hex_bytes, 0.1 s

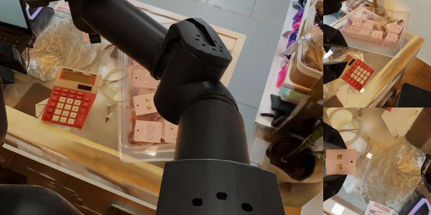R -173 703 564, -8 98 18, -18 -20 96, 48. L -257 497 309, 51 85 16, -80 53 -26, 28. Camera 731, 1 90 43, 100 -1 0

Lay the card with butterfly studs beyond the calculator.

800800800800800800948800800800800800800BA2
